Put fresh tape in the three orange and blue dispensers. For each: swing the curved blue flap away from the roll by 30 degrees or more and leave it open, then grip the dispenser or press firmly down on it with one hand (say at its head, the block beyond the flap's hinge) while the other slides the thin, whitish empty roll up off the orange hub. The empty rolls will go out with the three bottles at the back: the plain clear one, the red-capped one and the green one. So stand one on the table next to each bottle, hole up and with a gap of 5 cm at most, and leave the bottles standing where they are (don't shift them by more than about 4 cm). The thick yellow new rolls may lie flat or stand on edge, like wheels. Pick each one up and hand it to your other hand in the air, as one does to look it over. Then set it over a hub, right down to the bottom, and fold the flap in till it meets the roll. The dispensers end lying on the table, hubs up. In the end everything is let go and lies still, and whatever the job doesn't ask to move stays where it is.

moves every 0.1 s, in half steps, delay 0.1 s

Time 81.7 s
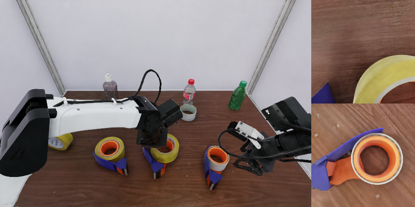C539 R564617320461586532565501576079 L497633347503593537599502489026

R528482478522498526500
R513488489516496518500 L496476501
R501496494508492510500 L494452499500502502500
R492500498503492505500 L480426491494518507500
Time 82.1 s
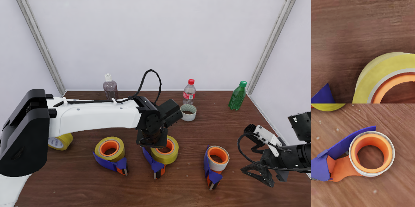C539 R569614317453578542566500575092 L496633347502593537599502489034

R496504501 L468400486488532507500
R500504502 L449410473481550510500
R500504502 L432426465474562512500
R501504502 L427480455470570511500
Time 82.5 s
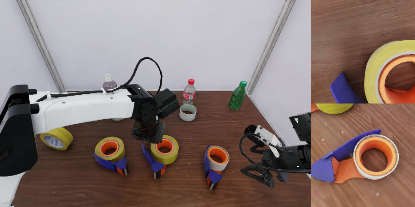C539 R568614317451577541564500577092 L493622346504595532597505476034

L424534442468576513500
L438582442470566511500
L465596456476556504500
L497578479487538495500
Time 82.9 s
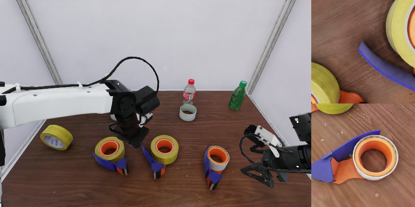C539 R568614317450576541564500577092 L479626338503599516585506448034

L514558495497524489500
L523532506501514488500
L526520513500508490500
L536510521499504494500
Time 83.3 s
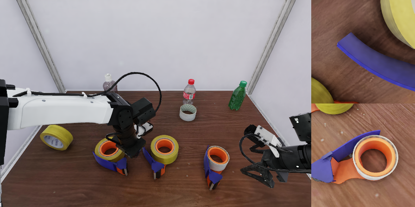C539 R568614317450576541564500577092 L479634337505599513578504438034

L545508527
L554508530
L552514521
L539516508493502502500
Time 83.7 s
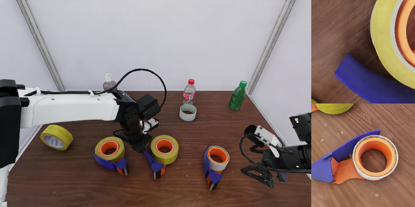C539 R568614317450576541564500577092 L485633341509598515578502437034

L531516501493500502500
L516512496493500502500
L508508492493500502500
L497488489494500501500
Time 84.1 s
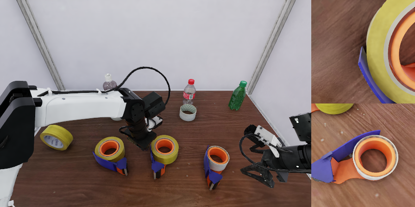C539 R568614317450576541564500577092 L488634344509599515578503437034

L489470487
L511450472504498493500
L535426457514496485500
L584416434531492473500
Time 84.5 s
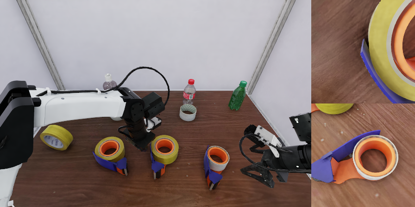C539 R568614317450576541564500577092 L487632342507599514578503437034

L620424412542490465500
L643452403549484461500
L652476412554478458500
L650488426557472454500
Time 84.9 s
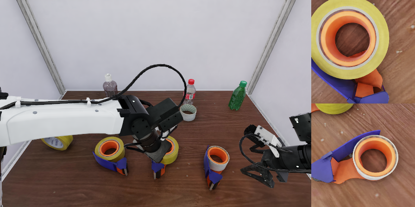C539 R568614317450576541564500577092 L504621326521593531576504435034

L652490436559470451500
L648508444557470452500
L643522447554470456500
L627514461547472458500
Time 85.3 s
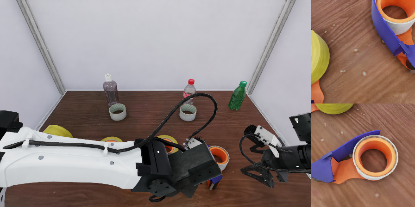C539 R568614317450576541564500577092 L525622311534577554580507440034

L610498471542474457500
L570484492529478464500
L539480508519482474500
L519482513511486482500
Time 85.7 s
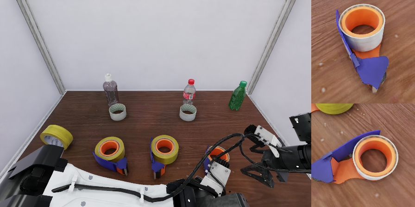C539 R568614317450576541564500577092 L539625305539561569584506446034

L516486512508490485500
L515492508505492489500
L513496507504492491500
L511500505504494493500
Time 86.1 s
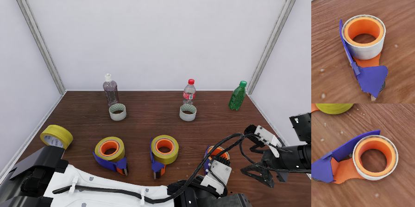C539 R568614317450576541564500577092 L540623306540557572586504449034

L508506502
L502508499
L500506498
hold
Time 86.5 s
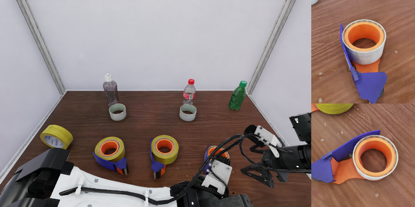C539 R568614317450576541564500577092 L541623307539555574587502452034

L501500496
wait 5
R486518521 L499500498500502502532
R475536541 L499500498500502502532
R472538547 L498500500500502502521
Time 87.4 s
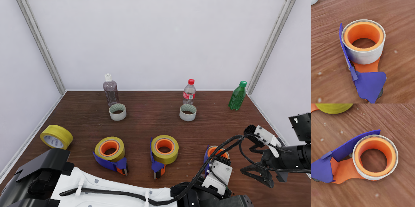C539 R568616318451577541564501577092 L541623307540555574587502451054

R465538559
R460530570512502503500
R463518567516502504500
R473524553514502503500
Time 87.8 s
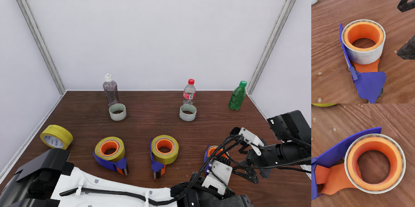C539 R564626324452580535564504577092 L541623307540555574587502451065

R480524540516502504500
R485528529514502503500
R484532523512500503500
R476520529512500503500
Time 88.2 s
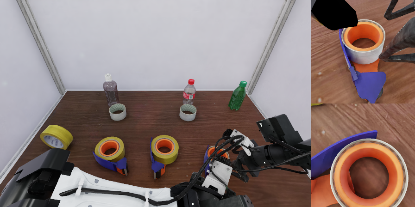C539 R563632327452580537564503577092 L541623307540555574587502451065

R466506539511500505500
R451496550511502505500
R441488555511502505500
R428480565513502505500
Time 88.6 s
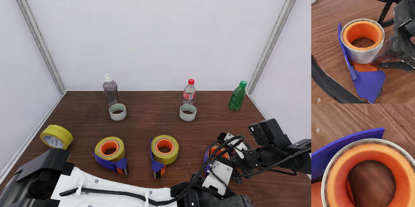C539 R560638329452581535563504577092 L541624307540555573587502451065

R423472572515504506500
R421474571515504506500 L514490520
R420476567513506505500 L532480539
R429476561513506507500 L538500544
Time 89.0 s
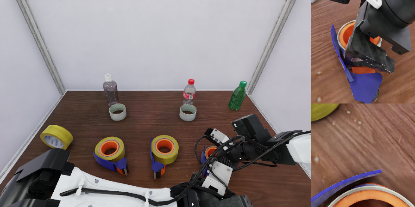C539 R550639336452581535563503578092 L542623306540556573587503450065

R435476554513506507500 L540530545
R464476538511506507500 L520572536
R486476525511504505500 L513590522
R515478508509504504500 L512578511
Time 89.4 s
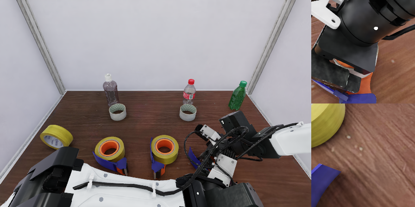C539 R544639340452580537563502577092 L546625311540555573587503450065

R532482497509502504500 L510560509
R532482496509502504500 L508548508
R530480495511500507500 L506540508
R520480495511496507500 L504536507
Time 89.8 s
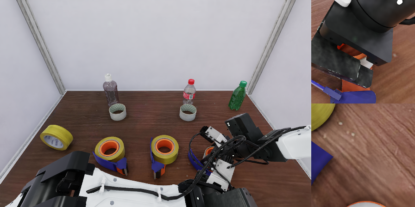C539 R549640339454580538566502575092 L547630311541555573586502450065

R519484490509494506500 L502532509
R512482495511494505500 L500532508
R507480498511494505500 L500532508
R503482497509494504500 L498530508
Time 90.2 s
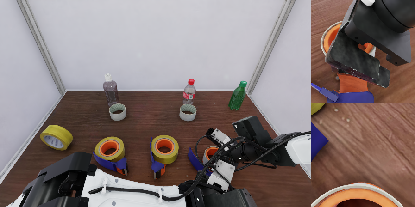C539 R553641336454580538566502575092 L547631311542555573586501450065

R504484499509496506500 L498522508
R504484499509496506500 L499508506
R505486497509496506500 L501496504
R502484499511496505500 L501494502
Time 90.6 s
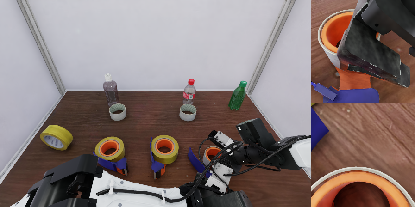C539 R555642334454580538566502575092 L547635312540556573587503450065

R497480503511496505500 L502494500
R494478507511496505500 L502494500
R493478511511496507500 L500494500
R493480511509496506500 L500494500
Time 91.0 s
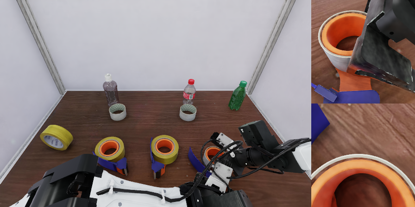C539 R557642333454580538565502576092 L547635312540556573587503450065

R491480510509496504500 L500494500
R489480510509496504500 L500496500
R489480510509496504500 L500496500
R492484508507496504500 L500496498
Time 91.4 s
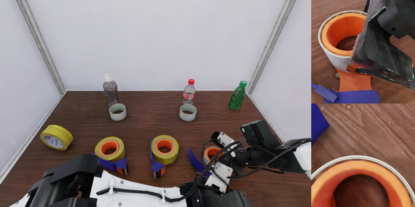C539 R557641334453579539565501576092 L547635312540556573587503450065

R493490504 L500496500
R496496501 L500496500
L500496500
L500496500
